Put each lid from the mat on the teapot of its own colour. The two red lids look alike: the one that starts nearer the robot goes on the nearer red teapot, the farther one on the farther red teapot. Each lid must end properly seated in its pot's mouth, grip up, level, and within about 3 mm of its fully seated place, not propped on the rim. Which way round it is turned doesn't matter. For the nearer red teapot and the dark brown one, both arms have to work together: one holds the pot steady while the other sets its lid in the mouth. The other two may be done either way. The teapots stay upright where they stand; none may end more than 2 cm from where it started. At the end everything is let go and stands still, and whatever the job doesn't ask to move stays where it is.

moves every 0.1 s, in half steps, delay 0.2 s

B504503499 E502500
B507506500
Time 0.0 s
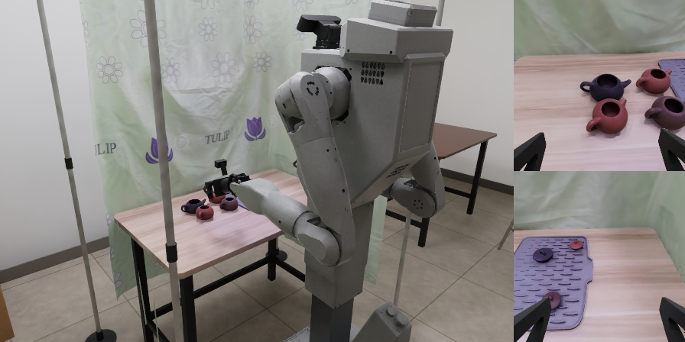C521 R553651683443532575579499561089e646645553 L456653606444536575580500560089e557644484 E500560

B511510500
B513512500
B514513500
B515513500
B515513500
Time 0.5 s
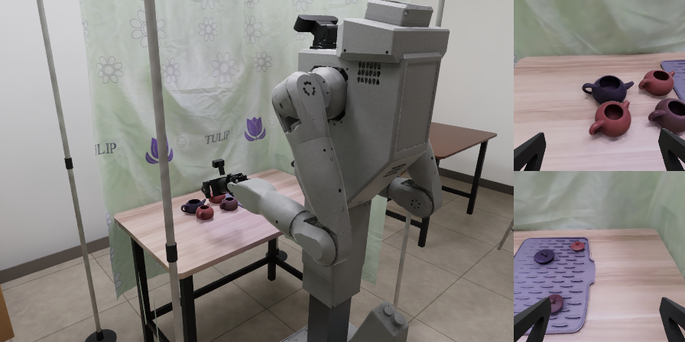C521 R550651683443532575579499561089e643645553 L453653607444536575580500560089e554644484 E500560

B515513500
B515513500
B514513500
B514513500
B514513500
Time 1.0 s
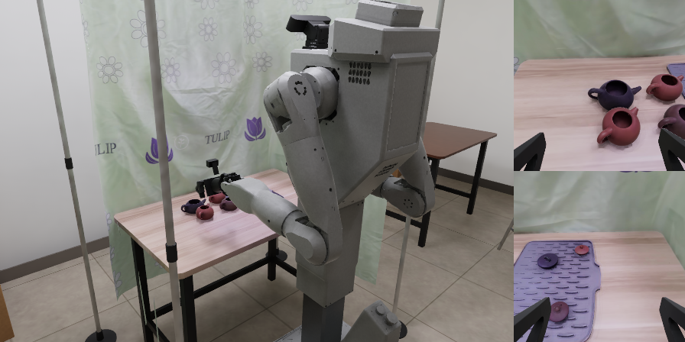C521 R544651684443532575579499561089e637645554 L447653608444536575580500560089e549644485 E500560

B515513500
B515513500
B515513500
B515513500
B514513500
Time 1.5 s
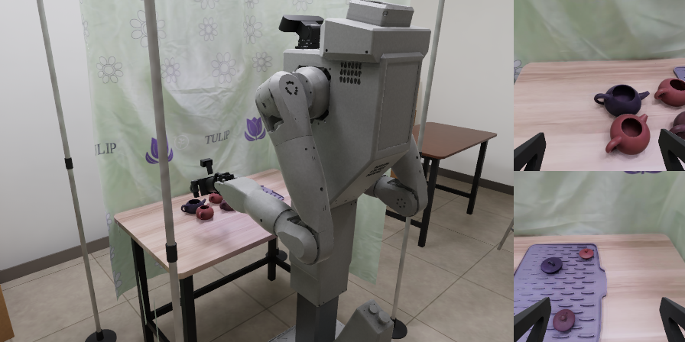C521 R538651685443532575579499561089e631645555 L442653609444536575580500560089e543644486 E500560

B514513500
B514514500
B514514500
B515514500
B515513500
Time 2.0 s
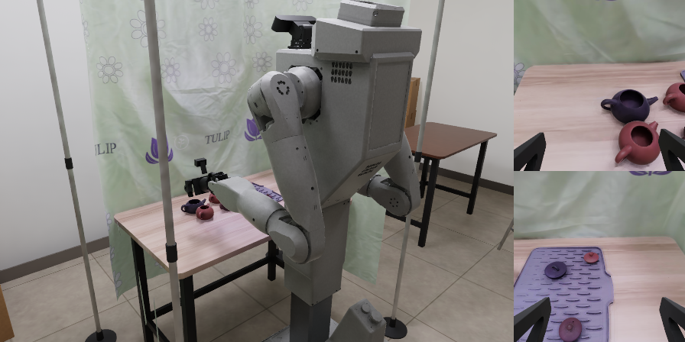C521 R532651686443532575579499561089e625645557 L436653610444536575580500560089e537644487 E500560

B515513500
B515513500
B514513500
B514513500
B514513500
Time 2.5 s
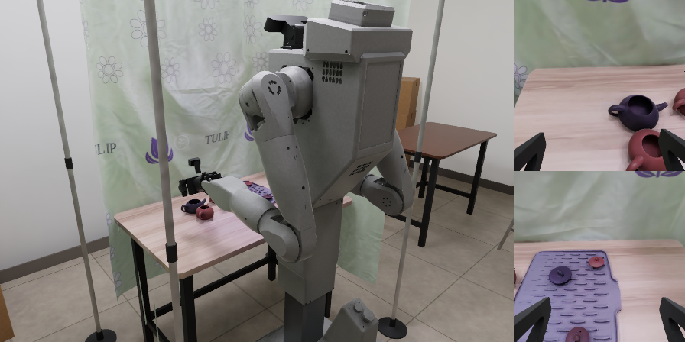C521 R526651688443532575579499561089e619645558 L430653611444536575580500560089e531644488 E500560

B514513500
B515513500
B515513500
B515513500
B515513500
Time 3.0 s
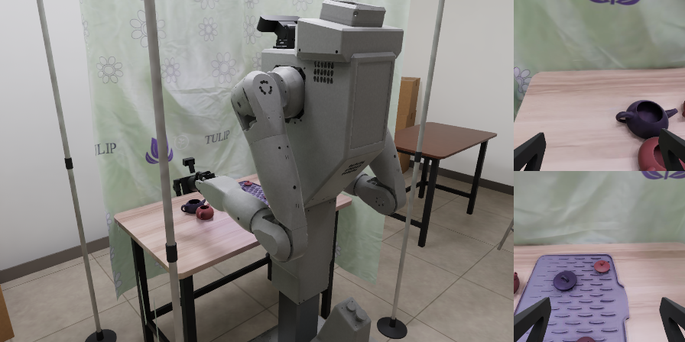C521 R520651689443532575579499561089e614645559 L424653612444536575580500560089e525644489 E500560

B514513500
B514513500
B514513500
B514513500
B515513500
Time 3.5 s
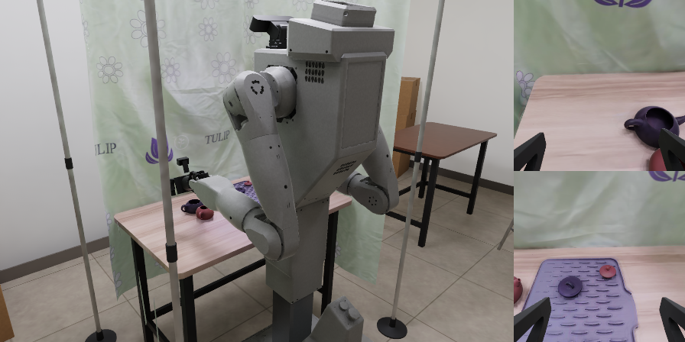C521 R515651690443532575579499561089e608645560 L418653613444536575580500560089e519644491 E500560

B515513500
B515513500
B515513500
B514513500
B511510500
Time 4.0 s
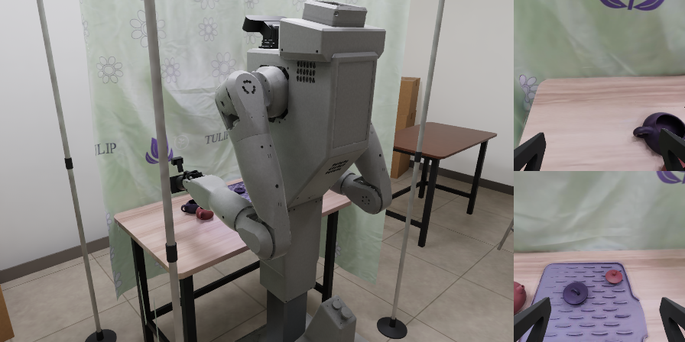C521 R509651691443532575579499561089e602645561 L412653614444536575580500560089e513644492 E500560

B507507500
B504504500
hold
hold
R500486500e500486500 L500486500e500486500
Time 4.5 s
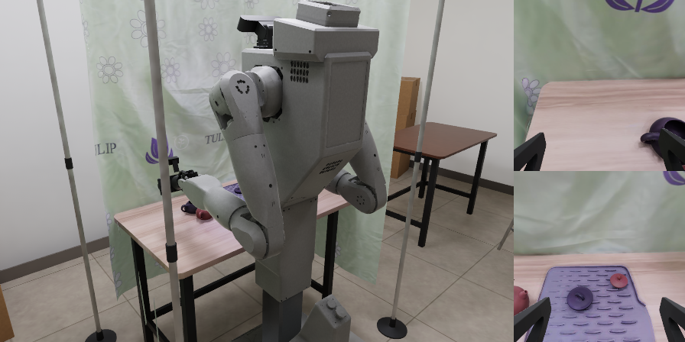C521 R505651691443532575579499561089e598644561 L408653615444536575580500560089e509644492 E500560

R500472500e500472500 L500472500e500472500
R500460500e500460500 L500460500e500460500
R500456500e500456500 L500456500e500456500
R500454500e500454500 L500454500e500454500
R500454500e500454500 L500454500e500454500
R500454500e500454500 L500454500e500454500
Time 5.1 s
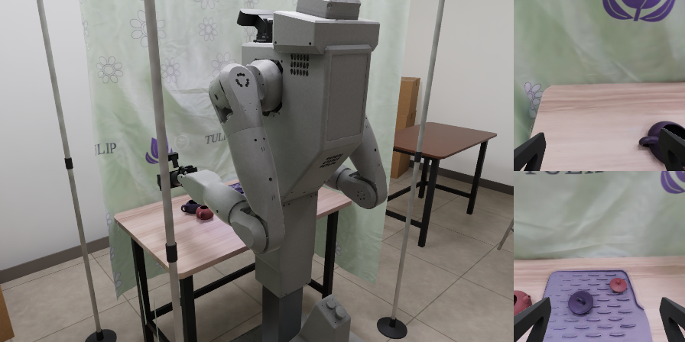C521 R505646691443532575579499561089e598639561 L408647615444536574580500560089e509638492 E500560

R500454500e500454500 L500454500e500454500
R500454500e500454500 L500454500e500454500
R500454500e500454500 L500454500e500454500
R500454500e500454500 L500454500e500454500
R500454500e500454500 L500454500e500454500
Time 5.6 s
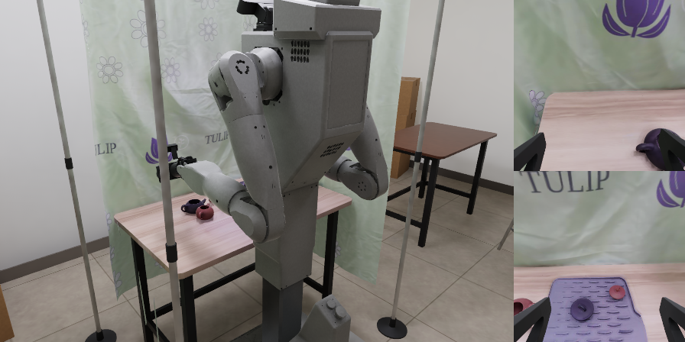C521 R505637691443532575579499561089e598630561 L408639615444536574580500560089e509630492 E500560

R500454500e500454500 L500454500e500454500
R500454500e500454500 L500454500e500454500
R500454500e500454500 L500454500e500454500
R500454500e500454500 L500454500e500454500
R500454500e500454500 L500454500e500454500
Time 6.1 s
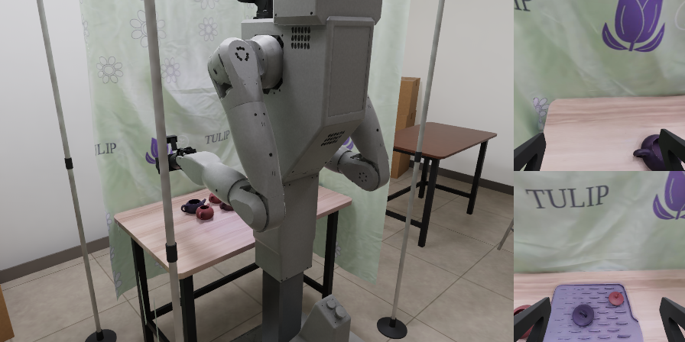C521 R505628691443532575579499561089e598621561 L408630615444536574580500560089e509621492 E500560

R500454500e500454500 L500454500e500454500
R500454500e500454500 L500454500e500454500
R500454500e500454500 L500454500e500454500
R500454500e500454500 L500454500e500454500
R500454500e500454500 L500454500e500454500
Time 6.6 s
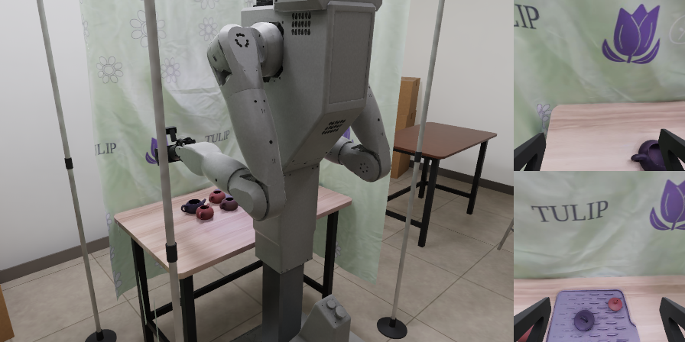C521 R505619691443532575579499561089e598613561 L408621615444536574580500560089e509612492 E500560

R500454500e500454500 L500454500e500454500
R500454500e500454500 L500454500e500454500
R500454500e500454500 L500454500e500454500
R500454500e500454500 L500454500e500454500
R500454500e500454500 L500454500e500454500
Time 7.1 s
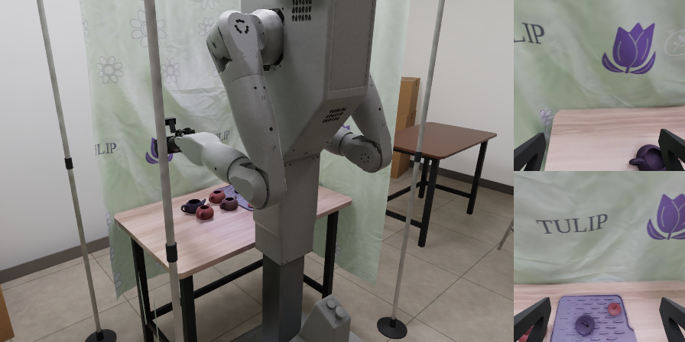C521 R505611691443532575579499561089e598604561 L408612615444536574580500560089e509604492 E500560

R500466500e500466500 L500466500e500466500
R500480500e500480500 L500480500e500480500
R500492500e500490500 L500492500e500490500
Re500494500 Le500494500
Re500494500 Le500494500
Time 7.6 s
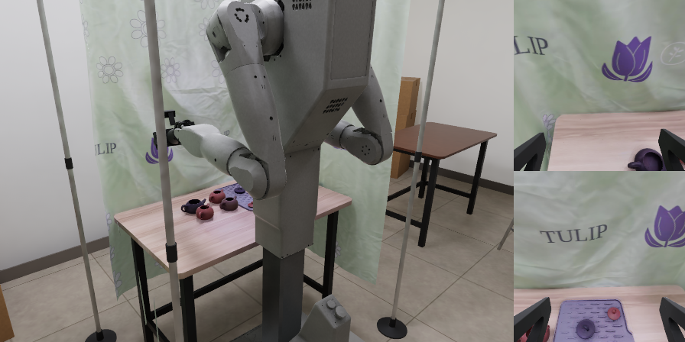C521 R505604691443532575579499561089e598598561 L408606615444536575580500560089e509597493 E500560

Re500496500 Le500494500
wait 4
L502506504500502500500e499498502
L505532516496510502500e494500508
L513568533492520501500e488506516
L520602546489530502500e480510523
L532628550486538502500e475512529
L545650547482544501500e473514532
L558662536478548499500e471514535
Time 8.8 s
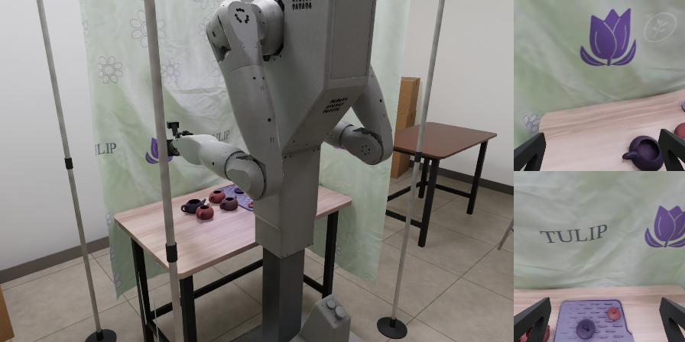C521 R505604691443532575579499561089e598598561 L412622622457540581589504545089e507599496 E500560

L566666523476552495500e471512535
L571660506476552492500e469512534
L569642492476546492500e471510531
L563618483479540491500e477506527
L552588482483532492500e481504521
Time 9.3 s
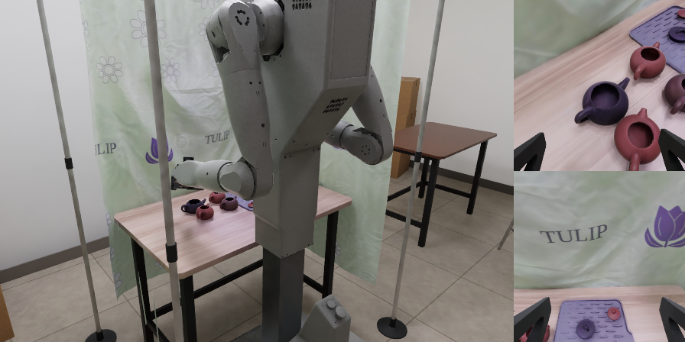C521 R505604691443532575579499561089e598598561 L430663627497557582600505500089e501602503 E500560

L528550486491518496500e487502513
L510516497497508498500e492498507
hold
L498494503
L497494500
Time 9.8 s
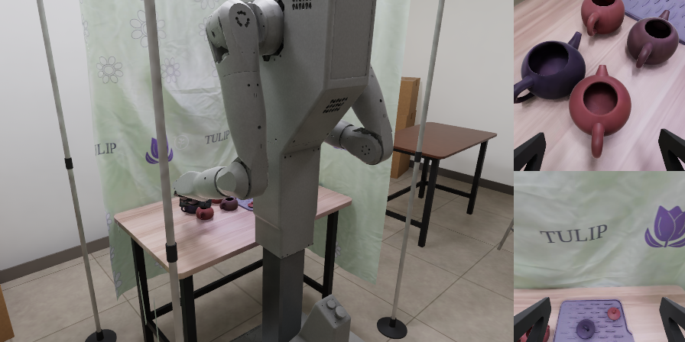C521 R505604691443532575579499561089e598598561 L439680623516565575598498481089e498604507 E500560

L498496499
hold
hold
L500496500
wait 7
R500516493496498499460 L498516503502502501460
R501536486494494498460 L496534505502506501460
R501572473490490497468 L496542505500506500460
R504600462486488495489 L496540505499506502478
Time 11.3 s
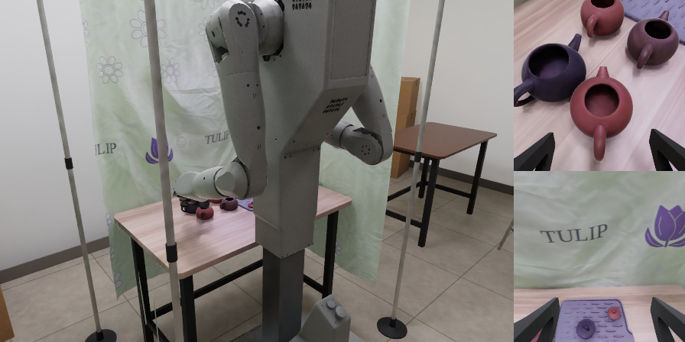C521 R505605691442533575579500561064e598597561 L439681624517564575598499479064e496604508 E500560

R505618454485486493500 L496530505499506502494
R504618452484486495500 L498522506
R505618454484488495500 L498510503
R505616454486488495500
R504616452486488495500 L500498503502500501475
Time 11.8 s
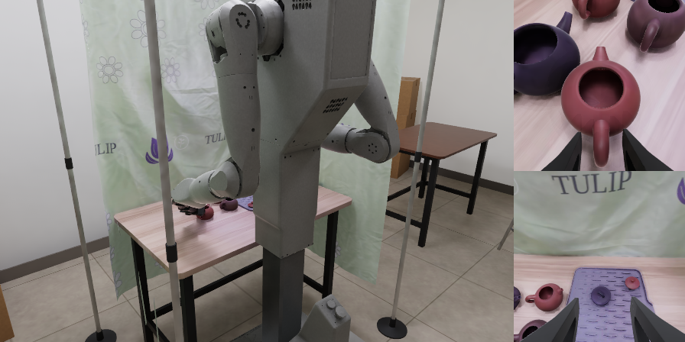C521 R505630682436543564572505569042e603595560 L439690625520565574597499474032e492605512 E500560

R505618454485486493500 L502498501500500500475
R506614456484486495500 L500498500500500500487
R506610459486488495500 L500496500500500500494
R501598466488488496500 L500496500500500500494
R497592468487486497500 L500496500500500500494
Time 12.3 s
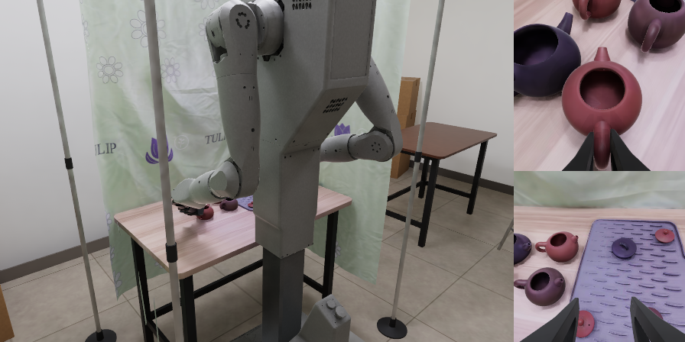C521 R506660670432553550564511576042e606595562 L439690625520564574597499474013e491605512 E500560

R498578476488488496500
R499566482489490494500
R485548483494494498500
R473536487
R473522492
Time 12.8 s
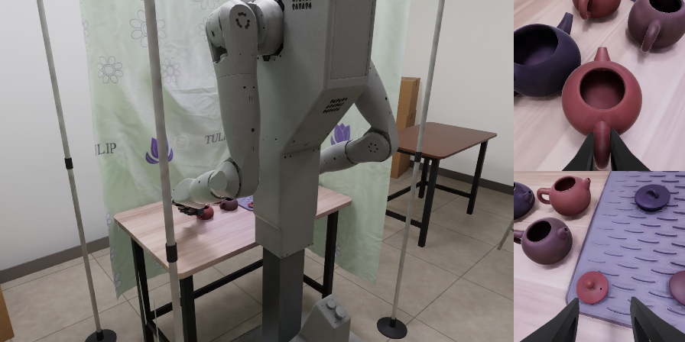C521 R505682662430561537557517580042e604597567 L439690625520564574597499474013e491605512 E500560

R476514495
R487504497
R493498502
R499496502
hold
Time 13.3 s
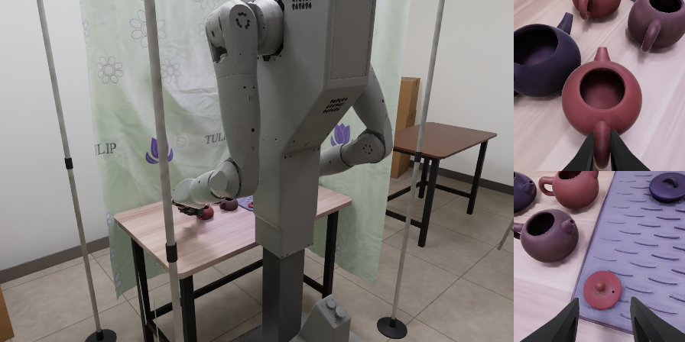C521 R501687660429561536557518581042e600599569 L439690625520564574597499474013e491605512 E500560

R499496502
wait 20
R488512503500500500491
R472526507500500500491
R464530511500500500494
R462524511
R474516511
R485512506
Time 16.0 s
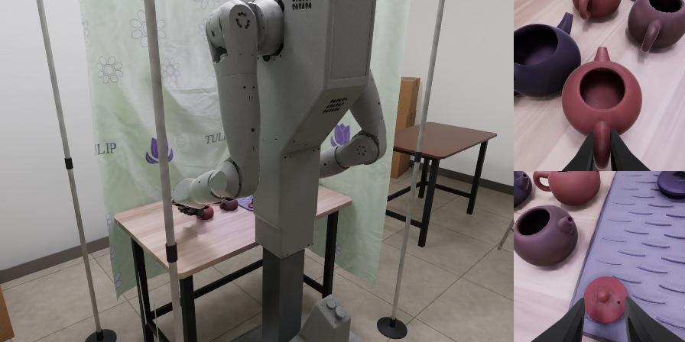C521 R496692661429561537557517581033e596601572 L439690625520564574597499474013e491605512 E500560

R492506504
R497504500
R497498500500500500490
R498498499500500500490
R500498500500500500495
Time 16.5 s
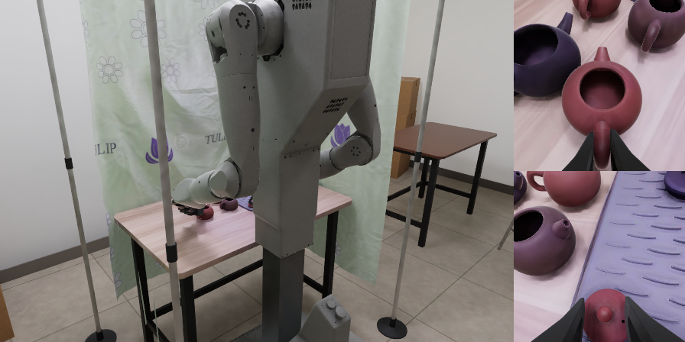C521 R493695663429560537557517581030e592602574 L439690625520564574597499474013e491605512 E500560

hold
hold
hold
R500496500500500500485
R500496500498500499485
R500496500500500500494
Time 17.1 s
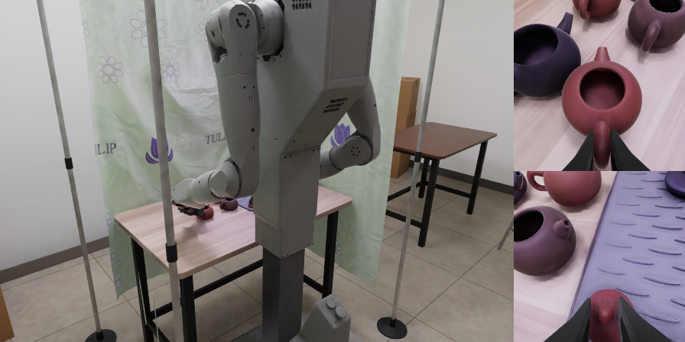C521 R493695663429560537557517581018e592603574 L439690625520564574597499474013e491605512 E500560

hold
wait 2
R500480500
R500462500
R491430496498488499490
R485414483497478498490
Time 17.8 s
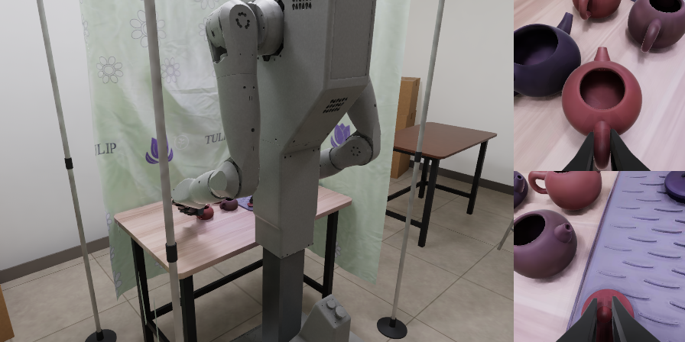C521 R492693663429560537557517581012e592602574 L439690625520564574597499474013e491605512 E500560

R463414476498472496490
R443426472500474497490
R417458457498472499490
R401482455498472499490
R402492460497474498490
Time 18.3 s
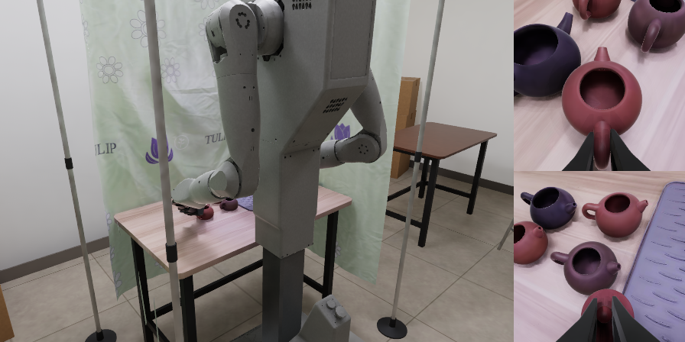C521 R483676657425563522541518590012e598601577 L439690625520564574597499474013e491605512 E500560

R413494472498476496490
R423494472500476497490
R429494474498476499490
R440498477498482499490
R446500482500486497490
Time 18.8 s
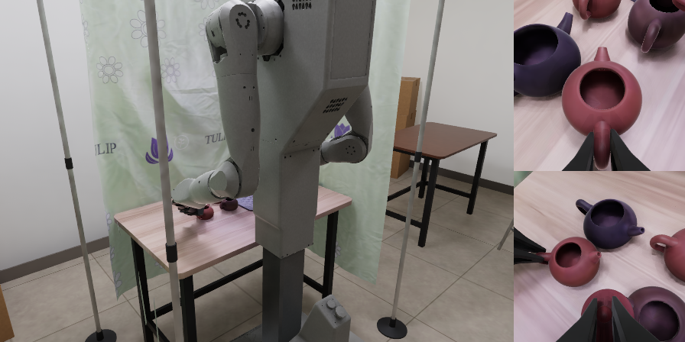C521 R461675645424565502519519596012e588605586 L439690625520564574597499474013e491605512 E500560

R455502480500492500490
R462502481
R474502485
R481502485
R489498494
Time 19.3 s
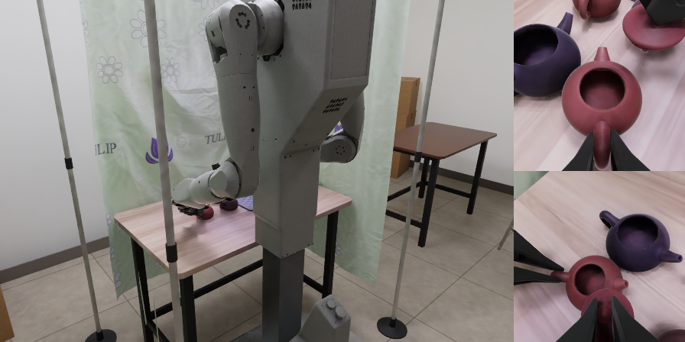C521 R450677640425566496511519598012e580606591 L439690625520564574597499474013e491605512 E500560

R494496501
R498496503
hold
hold
hold
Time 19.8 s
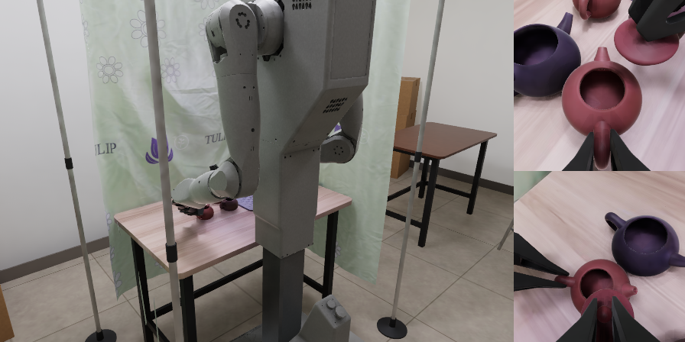C521 R448677639425566495511519597012e578606590 L439690625520564574597499474013e491605512 E500560

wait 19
R489504494
R477510487
R468512483
R466508482
R478504489
R485504493
R488508493
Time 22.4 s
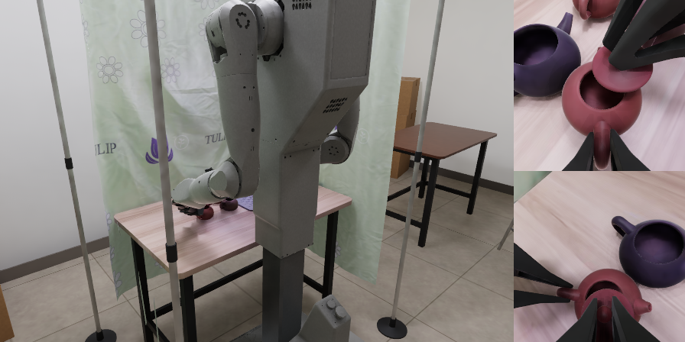C521 R443680636425566495511519597012e573607590 L439690625520564574597499474013e491605512 E500560

R489510494
R489506494
R491508498
R494508501
R497508500
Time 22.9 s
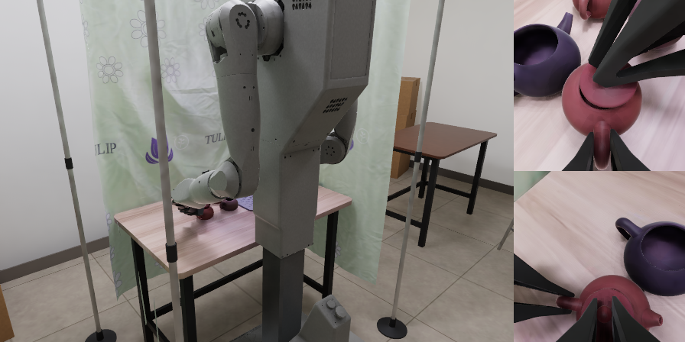C521 R440683635425566495511519597012e570607589 L439690625520564574597499474013e491605512 E500560

R498508499
R501506498
hold
hold
hold
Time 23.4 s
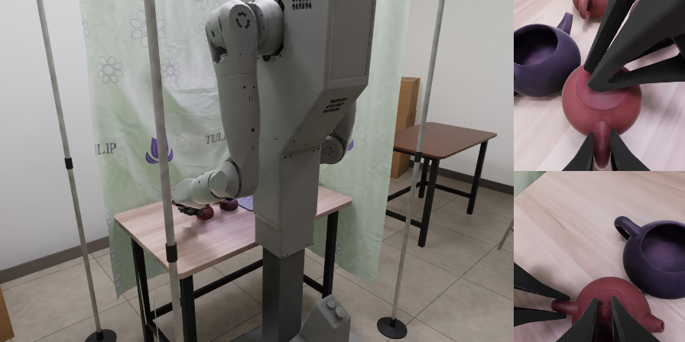C521 R439685635425565496511519598012e569607590 L439690625520564574597499474013e491605512 E500560

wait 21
R500496500498500499515
R500496500500500500515
R500496500500500500513
R500496500
R499496502
R499494502
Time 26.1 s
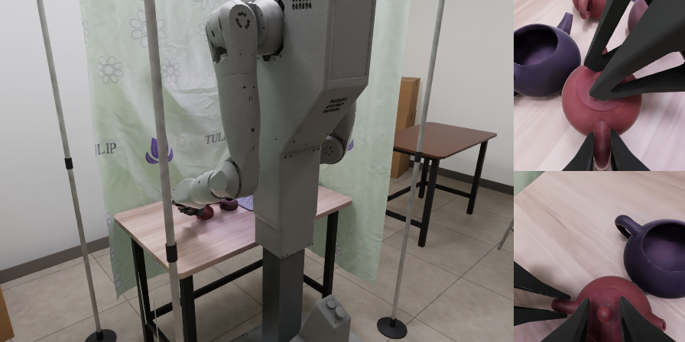C521 R439685635425566495511519598025e569607590 L439690625520564574597499474013e491605512 E500560

R500496500
R502478501 L500496500500500500520
R503460502 L500498500500500500520
R534454521500514503500 L500480500500500500514
R571466536500524503500 L500462500
R607494544501530498517 L508430509500512500500
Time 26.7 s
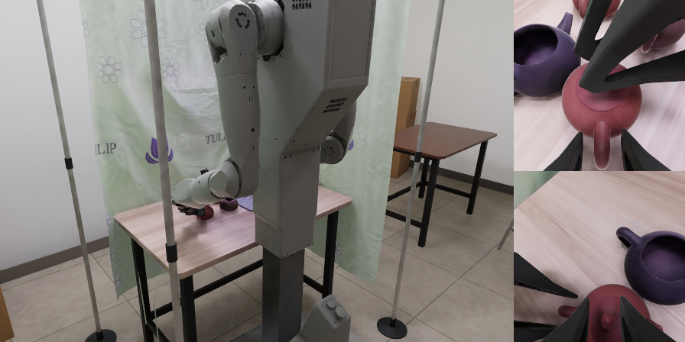C521 R438679636424564497512519597025e571607589 L439690625520564574597499474030e491605511 E500560

R617508541500528497517 L519414512497524500500
R610504544499528502510 L538438542498528503500
R606500546499528502500 L555470570499528504500
R604498549502528501500 L569492581498528503500
R603500546502528501500 L571492582499528502500
